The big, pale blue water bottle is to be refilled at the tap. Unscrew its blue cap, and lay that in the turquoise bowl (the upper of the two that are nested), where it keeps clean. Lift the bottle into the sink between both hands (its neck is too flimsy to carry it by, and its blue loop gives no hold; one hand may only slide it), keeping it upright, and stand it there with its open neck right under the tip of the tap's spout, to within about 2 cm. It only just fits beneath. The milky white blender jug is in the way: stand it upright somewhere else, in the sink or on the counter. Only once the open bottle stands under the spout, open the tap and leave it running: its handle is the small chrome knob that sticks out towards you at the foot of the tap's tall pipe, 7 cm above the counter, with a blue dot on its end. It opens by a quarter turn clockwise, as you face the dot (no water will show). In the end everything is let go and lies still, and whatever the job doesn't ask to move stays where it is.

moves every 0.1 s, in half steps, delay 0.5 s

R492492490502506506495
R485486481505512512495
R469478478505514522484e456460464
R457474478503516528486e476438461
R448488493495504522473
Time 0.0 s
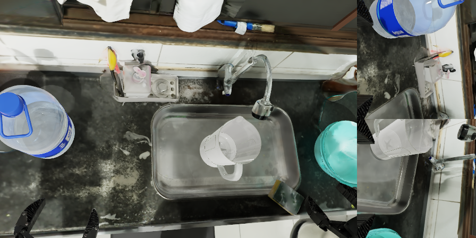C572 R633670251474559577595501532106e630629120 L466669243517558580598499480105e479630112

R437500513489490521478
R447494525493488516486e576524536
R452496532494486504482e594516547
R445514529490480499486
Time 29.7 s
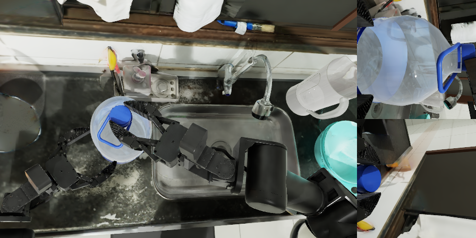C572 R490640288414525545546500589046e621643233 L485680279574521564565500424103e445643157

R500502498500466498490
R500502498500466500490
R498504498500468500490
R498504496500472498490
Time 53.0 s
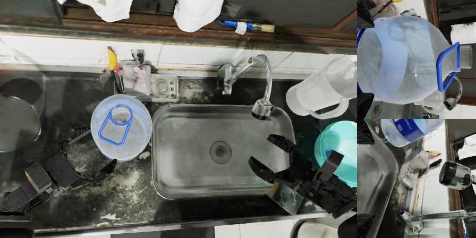C572 R586679281430537561571524567105e658644163 L484680280574521564565500424101e445643157

R452502498504496504500e472522503
R450502496504496504500
R438498499508494504500
R424502494508492506500
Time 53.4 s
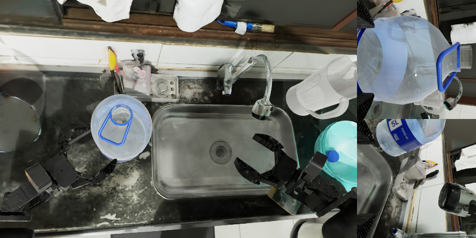C572 R574680281426532559566524571105e654648165 L484680280574521564565500424101e445643157

R450500498506496504500
R450502496504496504500
R438500499508496502500
R424500496508494504500
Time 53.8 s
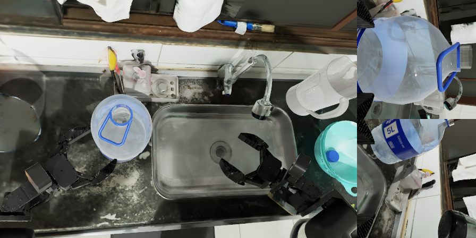C572 R562680280423527558563522574105e648653166 L484680280574521564565500424101e445643157

R448498497506494502500
R450500498506496500500
R438500499508496500500
R424498494508492502500
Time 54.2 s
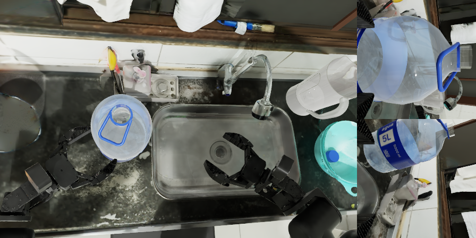C572 R551680280421523557561519577105e643656169 L484680280574521564565500424101e445643157

R450498496506494502500
R450498498508496500500
R438502499510496498500
R422496494510492500500
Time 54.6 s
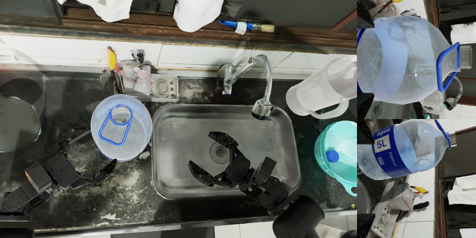C572 R539680279419520555558515580105e638659172 L484680280574521564565500424101e445643157

R450498496506494500500
R456498498504496500500
R456500500506496498500
R452496498506496500500e490502533
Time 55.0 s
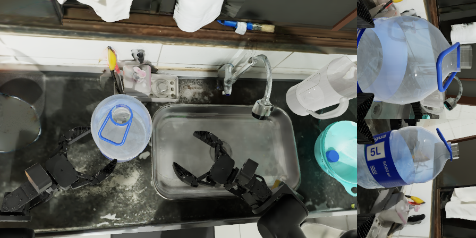C572 R527680279417517553555510583105e632662176 L484680280574521564565500424101e445643157

R462498500506498498500e500500534
R470500497506496498500
R482500497
R486502499
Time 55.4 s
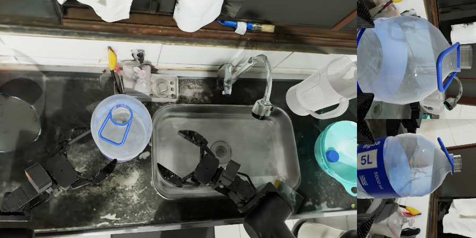C572 R517680278415515551552506585105e627663180 L484680280574521564565500424101e445643157

R484500499502498498500
R484498501e505498524
R486498501e509496526
R488502499504496498500
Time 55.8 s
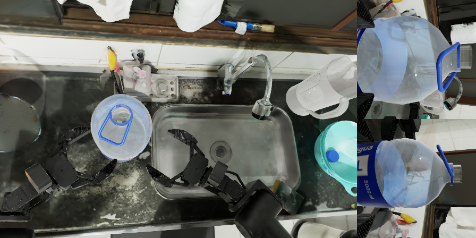C572 R511679278415514550551503586105e626664184 L484680280574521564565500424101e445643157

R486500499
R488502501
R490500499
R496502500e507498512
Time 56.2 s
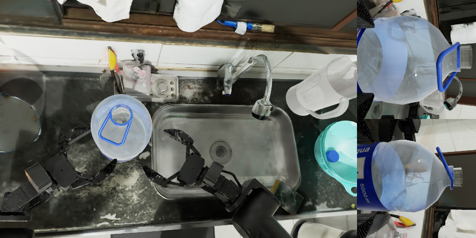C572 R508679278415514550551502586105e625664187 L484680280574521564565500424101e445643157

Re509496512
hold
hold
hold
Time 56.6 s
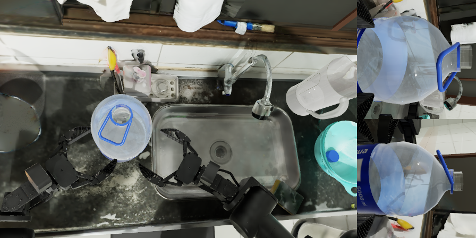C572 R506679278414514549549500587105e625663189 L484680280574521564565500424101e445643157

hold
hold
hold
R490500504 L502500502
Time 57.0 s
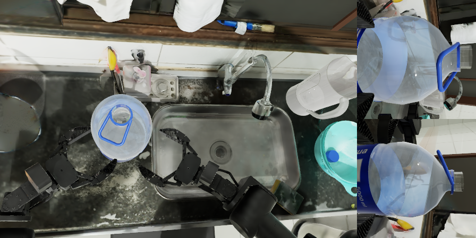C572 R506679278414514549549500587105e625663191 L484680280574521564565500424101e445643157

R480502509 L504500504
R477502511 L504498508
R479502511 L504496508
R481502511e493496528 L504496508
R483502511e497496530 L504496508
R486502509 L502494508
R486502501 L502494506
R484502497 L504494506
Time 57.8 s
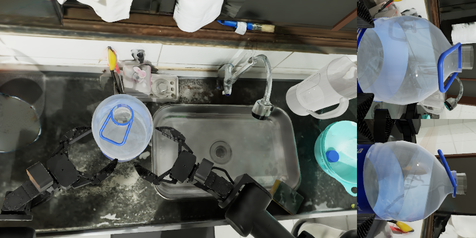C572 R502680280414514549549500587105e623663193 L485681280574521564565500424101e445643158

R482502493e499496518 L506494506
R484502491500498500495e505494520 L506494504
R483502485500496500491 L508494502
R481500483500496500491 L510494501
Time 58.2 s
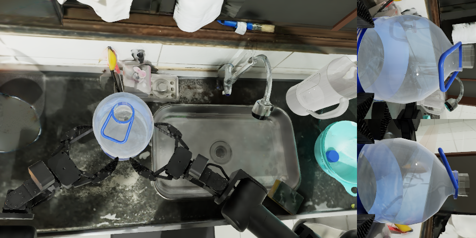C572 R500680283414514550550500587107e622663197 L485681281574521564565500424101e445643158

R479500481498496500492 L510494503
R481500481 L512494501
R483500479498494502490e502498508 L512494499502504498505
R483500479498494502490e502498508 L512492499
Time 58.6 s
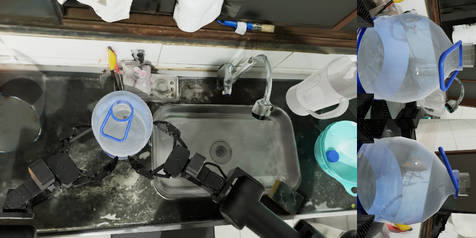C572 R499680284415514551551499586107e622662199 L485681282573522564566500425102e445643158

R483502479498494500490 L514492497
R483500479498494500504 L514494497
R483500479 L514492497
R483500479 L516492497
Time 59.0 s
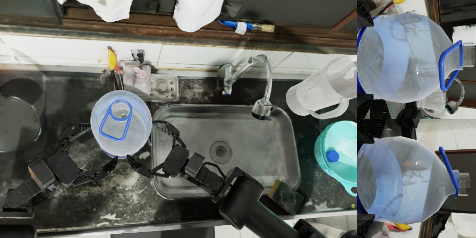C572 R499680284415514551552499585106e622662200 L485681282573522565566500425104e445644159

R483500479 L516492495
R483500479 L516492495
R483500479 L516492497
R483500479 L516492497
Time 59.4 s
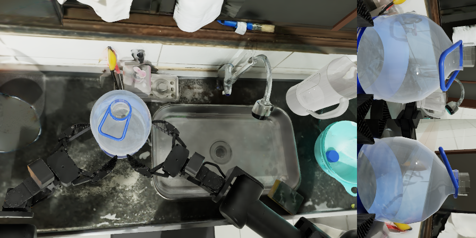C572 R499680284415514551552498586105e622662201 L484681282573522565566500425104e445643159

R483500479 L516492495
R483500477 L516492495
R485492479 L514484495
R485484479 L514476495
R483474479498494502500 L514468497
R483466481500496504500 L514460499
R483458483502496506500 L514452501506502498500
R483452485502494506500e509494518 L514450503506502498500
R483454485500494506500e509492520 L514454501506504498500
R481454485502494504500 L514456501506504498500
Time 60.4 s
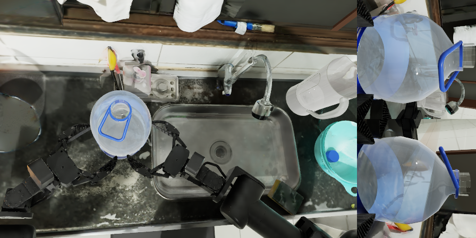C572 R499680284415517551551499586105e623662201 L484681282573523564566499425104e444643158

R481462483502496506500 L514466501506504498500
R481468483502496506500 L514472501506504498500
R481472483502494506500 L514476499506504498500
R481472483502494506500 L514476499506504498500
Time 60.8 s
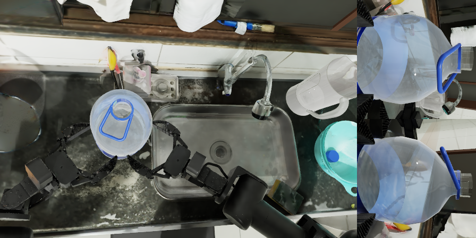C572 R499676284415517551551499586104e624661202 L485676282573523565567499426103e443641157

R481474485502494506500 L514476501506504498500
R481474485502494506500 L514476501506504498500
R481474485502494506500 L514476501506504498500
R481474485502494506500 L514476501506504498500
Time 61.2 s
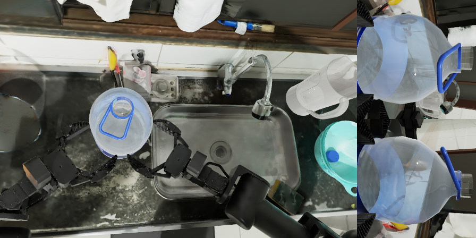C572 R499675283416517551552499586104e625661204 L484675282573523565567499426103e442640157

R481474485502494506500 L514476501506504498500
R481474483502496506500 L514476501506504498500
R481474483502496506500 L514476501506504498500
R481474483502494506500 L514476501506504498500
R481472485502494508500 L514476501506504498500
R481472485502494508500 L514476501506504498500
R497474484500496506500 L530476501506506498500
R513476483 L546476502506508498500
R535476484502500506500 L568476503506510498500
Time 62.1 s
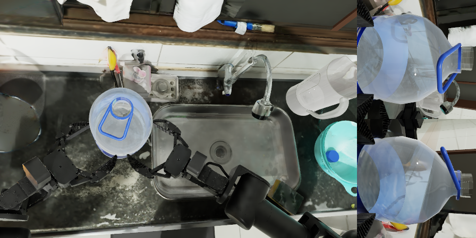C572 R499675284416517551552499586104e625660204 L484675282572524565567499426103e442640157

R549474484502502506500 L584474504506510498500
R533474484502502506500 L568474503506510496500
R535474486502500506500 L568472503508510496500
R547474486500500506500 L580474502506510496500
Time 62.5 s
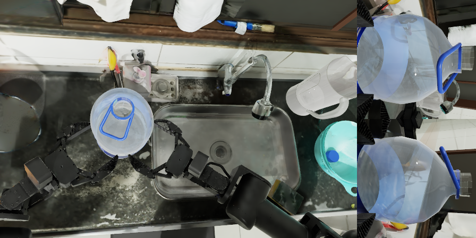C572 R502675283416517551552499586104e628660202 L487675282573524564566499425103e442641157

R543476488502502506500 L578474500506510496500
R541474486502502506500e530492466 L578472502506510496500
R549474486502502506500 L584474502506510496500
R543476488502502506500 L578472500506510496500
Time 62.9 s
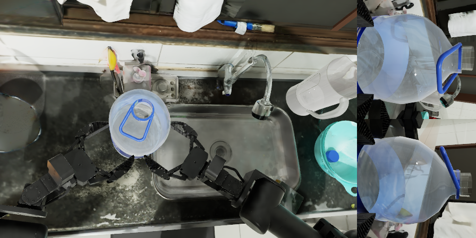C572 R513675283418517555555499583104e636658198 L498675282575524561563499422103e444643159

R543476486502502506500 L578472500506510496500
R551476485502502506500 L586472502508512496500
R543478488 L578472500506512496500
R542488490502502506500 L576480500506510494500
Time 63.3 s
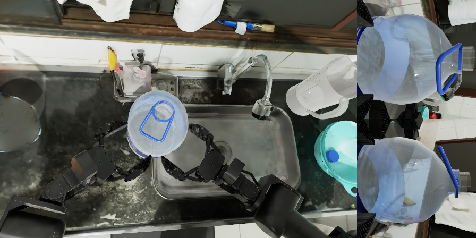C572 R526675283420517558559499581104e644656193 L511675283578524558560499420103e446646162

R546494490502504506500e520486465 L582488504506512494500
R532498490 L566490501504510494500
R526508491500502504500 L560500499504510496500
R532520494502504504500 L566512503506512494500
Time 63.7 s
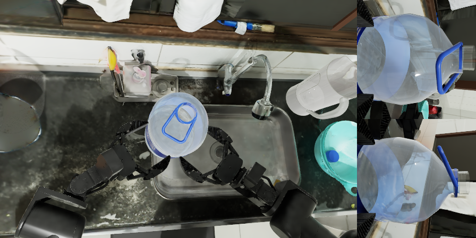C572 R539675283423517561562499578104e652652187 L524676283580525554556499417103e450649167

R538532496502504504500 L572520502504514494500
R536534496502504504500 L572522502504514494500
R536532496502504502500 L570518503506514494500
R530528497500504502500 L564516503504514494500
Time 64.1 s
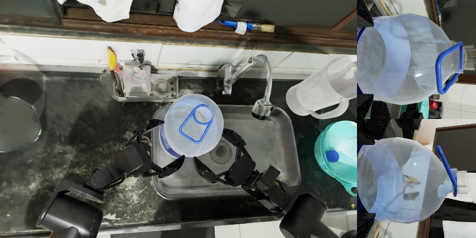C572 R549677283426516565566499575104e656649182 L534679285582525551553500415103e455653171

R514514495e489508483 L550500502504510494500
R508506496502500504500e487510483 L544494502506508494500
R508504496504502506500 L542494502506508494500
R506504496 L542494500504508494500
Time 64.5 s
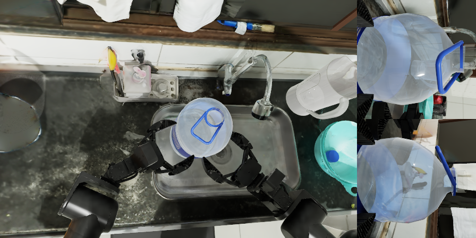C572 R559687284430516569570499571104e657649179 L545689286585524546547499412103e461657177

R502500496502500504500 L536490500504508496500
R498494498 L534486500506508496500
R492490496 L528482501506506494500
R492488496 L526480499504506494500
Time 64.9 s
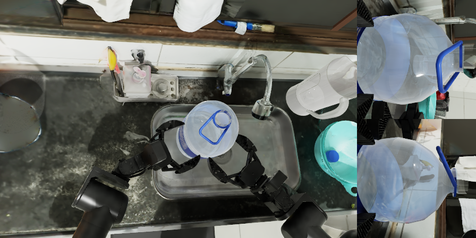C572 R565693284432516572573499569104e656649176 L551694287587524543544499410103e466659181

R492488496 L526480499504506494500
R492488496502498504500 L528480499506506496500
R492490496 L526482499506506496500
R492488496 L528482499506506494500
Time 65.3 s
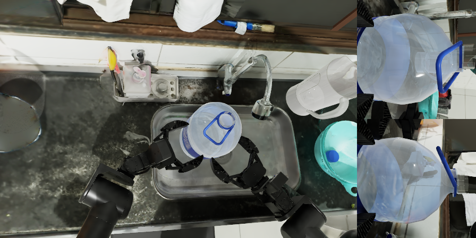C572 R568696284433516573574499568104e655650175 L553697287588524541542499409103e468660183

R490488499504498504500 L526480499504504494500
R488484497 L522478497504504496500
R484482497 L520476497504504496500
R484480497 L520474499506504494500
